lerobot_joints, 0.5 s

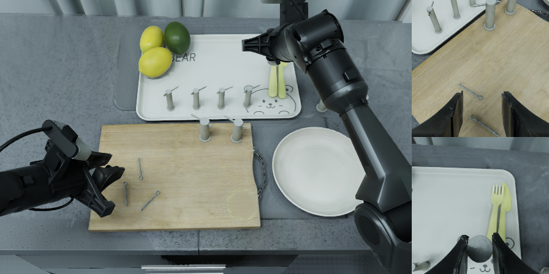R joints 26 120 -128 -14 61 21, 527 -108 178, 67 7 -74, 10 -99 1, 19. L joints 2 63 -47 -47 50 67, 278 182 140, 54 -52 -66, -70 -72 0, 29. Camera 5 11 705, 51 2 -86, 3 -100 -1
{"right_j1.pos": 25.7, "right_j2.pos": 120.0, "right_j3.pos": -127.8, "right_j4.pos": -14.2, "right_j5.pos": 61.4, "right_j6.pos": 20.8, "right_grip.pos": 19, "left_j1.pos": 1.9, "left_j2.pos": 62.7, "left_j3.pos": -47.2, "left_j4.pos": -46.9, "left_j5.pos": 49.8, "left_j6.pos": 67.4, "left_grip.pos": 29}

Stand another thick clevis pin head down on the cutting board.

{"right_j1.pos": 33.2, "right_j2.pos": 120.3, "right_j3.pos": -129.9, "right_j4.pos": -14.3, "right_j5.pos": 60.9, "right_j6.pos": 20.4, "right_grip.pos": 0, "left_j1.pos": 1.9, "left_j2.pos": 62.7, "left_j3.pos": -47.2, "left_j4.pos": -46.9, "left_j5.pos": 49.8, "left_j6.pos": 67.4, "left_grip.pos": 29}
